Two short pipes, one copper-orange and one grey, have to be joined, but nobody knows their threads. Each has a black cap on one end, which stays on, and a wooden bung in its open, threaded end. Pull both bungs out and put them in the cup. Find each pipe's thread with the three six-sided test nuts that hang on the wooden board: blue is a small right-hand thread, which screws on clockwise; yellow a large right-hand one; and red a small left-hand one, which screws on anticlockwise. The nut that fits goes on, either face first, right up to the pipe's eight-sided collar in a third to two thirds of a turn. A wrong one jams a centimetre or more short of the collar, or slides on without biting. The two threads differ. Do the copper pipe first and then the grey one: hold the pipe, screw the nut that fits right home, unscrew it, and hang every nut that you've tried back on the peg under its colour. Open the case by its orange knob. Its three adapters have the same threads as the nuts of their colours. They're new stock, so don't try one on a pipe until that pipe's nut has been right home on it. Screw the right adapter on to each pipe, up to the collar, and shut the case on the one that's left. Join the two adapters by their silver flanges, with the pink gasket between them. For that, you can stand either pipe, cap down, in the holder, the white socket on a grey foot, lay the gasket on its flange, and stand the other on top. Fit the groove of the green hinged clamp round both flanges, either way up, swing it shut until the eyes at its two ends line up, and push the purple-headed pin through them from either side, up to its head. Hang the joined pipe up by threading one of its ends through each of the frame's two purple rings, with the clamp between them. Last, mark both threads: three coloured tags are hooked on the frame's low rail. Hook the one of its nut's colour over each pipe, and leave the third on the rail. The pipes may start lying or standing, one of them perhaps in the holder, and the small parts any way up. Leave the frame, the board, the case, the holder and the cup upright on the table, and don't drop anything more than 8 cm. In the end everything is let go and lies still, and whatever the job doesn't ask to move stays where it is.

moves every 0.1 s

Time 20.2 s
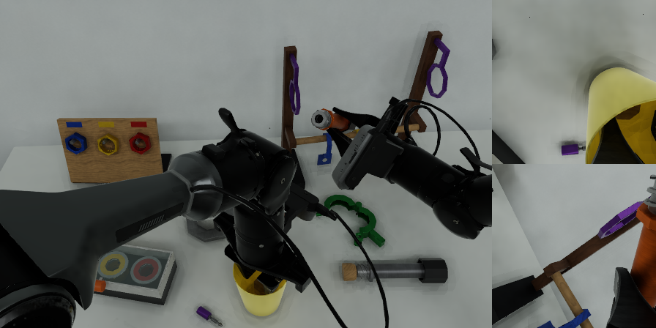C545 R530601377442501582550421536022 L502631323500600500575499433033

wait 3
L499491500502500499500
L498483500504500497500
L498476500506500495495
L498471499506500494495
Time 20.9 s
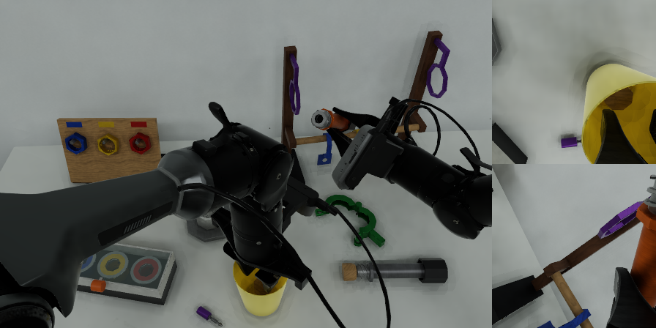C545 R530601377442501582550421536022 L502627322503600503574500433029

L498471499507499494500
L498471500507499494500
L484478514511495493500
L470485527515491492500
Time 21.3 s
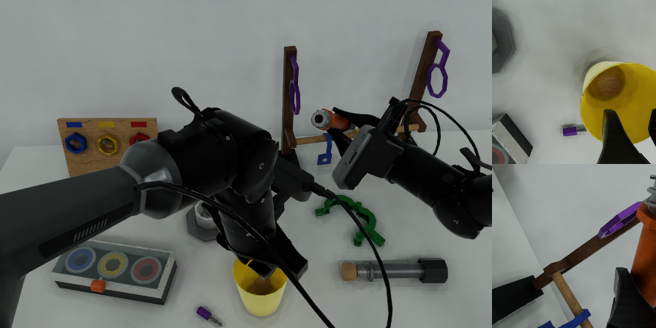C545 R530601377442501582550421536022 L500619323509599511575500434028

L454494543521486491509
L443500553524483490509
L440501558527482489512
L439500559529482489508
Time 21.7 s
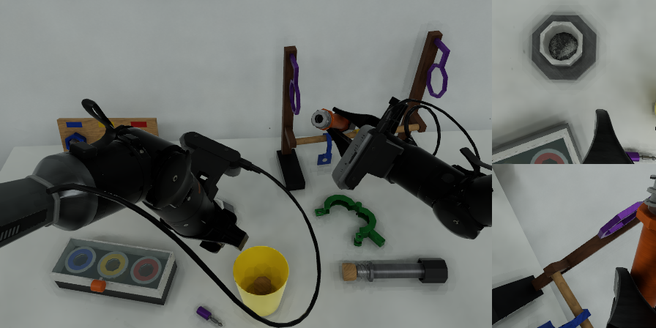C545 R530601377442501582550421536022 L482621338514592536586507450042

L439497559530482488510
L438494558531482488507
L437490556532483488505
L437488553533483488500
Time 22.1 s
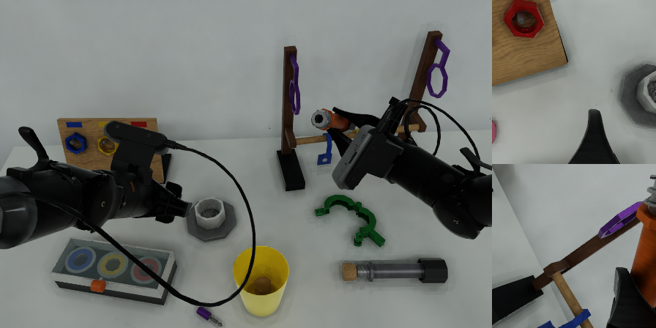C545 R530601377442501582550421536022 L461620356514573567595509471051

L440490546531485489500
L443492540529486489500
L451492531525489491500
L458492525522491492500
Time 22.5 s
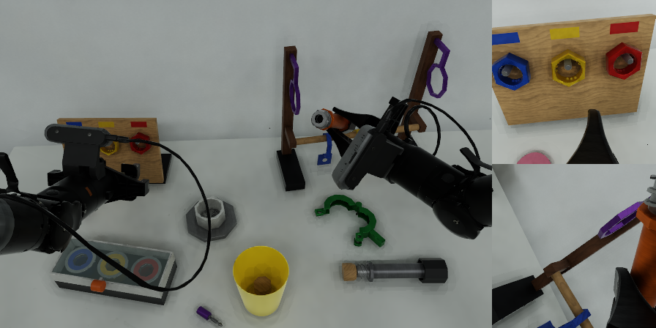C545 R530601377442501582550421536022 L444619370508549587599505488051

L467494518517493494500
L473495513514494495500
L483497506509497497500
L490497502506498498500
